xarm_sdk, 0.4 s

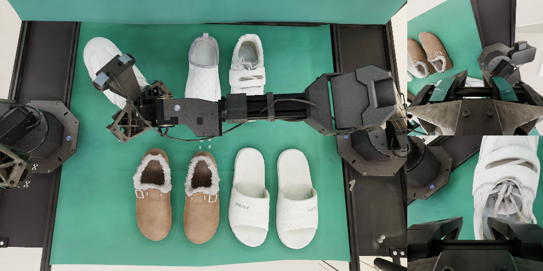R 41 189 150, 26 55 -80, 77 -61 -17, 37. L -100 364 248, 1 -1 -100, 32 95 0, 37. Camera -149 10 767, 21 0 -98, 1 -100 0
right.set_servo_cartesian([40.5, 188.8, 150.2, -167.8, -35.5, 44.5])
right.set_gripper_position(461)
left.set_servo_cartesian([-100.0, 363.7, 247.7, -179.8, 0.4, 161.4])
left.set_gripper_position(461)

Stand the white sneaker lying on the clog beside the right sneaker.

right.set_servo_cartesian([46.6, 202.9, 122.2, -168.0, -35.0, 44.1])
right.set_gripper_position(468)
left.set_servo_cartesian([-99.9, 363.7, 247.6, -179.7, 0.4, 161.4])
left.set_gripper_position(468)
